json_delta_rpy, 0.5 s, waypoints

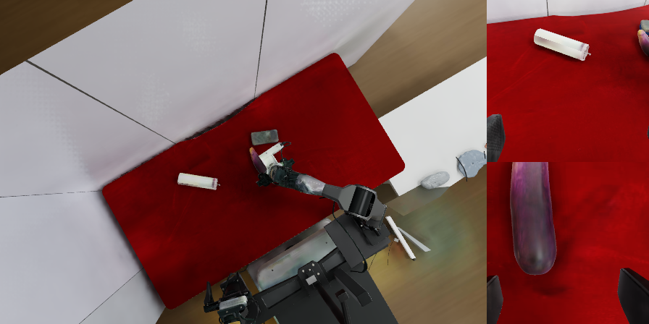R 340 -76 109, 13 -1 -99, 5 -100 2, 78. L 105 281 274, 83 -22 -52, -23 -97 5, 100. Camera 367 50 1423, 5 -3 -100, -52 -86 0

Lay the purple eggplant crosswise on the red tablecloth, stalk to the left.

{"right": {"position": {"x": 26.4, "y": 24.5, "z": -14.8}, "rotation": {"roll": 1.0, "pitch": -2.1, "yaw": -1.4}}}
